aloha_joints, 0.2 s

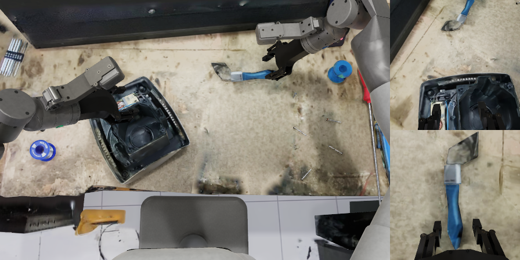R joints 77 37 -83 -51 21 5 80, 529 -205 49, -4 47 -88, 100 8 0, 45. L joints -40 67 29 -123 -57 67 -32, 393 142 177, 35 -58 -74, -86 -51 -1, 52. Camera 163 -5 866, 23 0 -97, -1 -100 0
[-0.704, 1.161, 0.500, -2.147, -1.001, 1.162, -0.564, 0.72, 1.352, 0.640, -1.444, -0.888, 0.360, 0.080, 1.389, 0.62]

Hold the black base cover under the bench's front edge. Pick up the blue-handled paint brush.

[-0.681, 1.157, 0.501, -2.149, -1.002, 1.152, -0.537, 0.57, 1.342, 0.649, -1.445, -0.895, 0.363, 0.086, 1.373, 0.54]
